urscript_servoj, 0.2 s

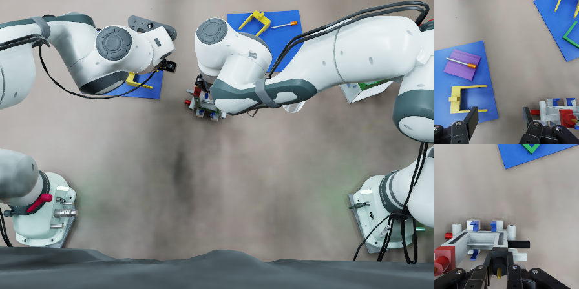R joints 55 21 6 -114 -6 132 78, 292 -9 127, 0 -5 -100, -25 -97 5, 21. L joints -7 -12 -43 -151 15 161 -46, 359 168 198, 37 -11 -92, -30 -95 0, 62. Camera -172 1 1146, 29 0 -96, 1 -100 1
servoj([0.9655, 0.3746, 0.1100, -1.9905, -0.1023, 2.3087, 1.3623]) # right
rq_move(194) # right
servoj([-0.1221, -0.2018, -0.7423, -2.6336, 0.2594, 2.8095, -0.7964]) # left
rq_move(77) # left

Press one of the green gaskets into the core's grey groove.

servoj([0.9651, 0.3795, 0.1156, -1.9922, -0.1070, 2.3246, 1.3747]) # right
rq_move(255) # right
rq_move(76) # left
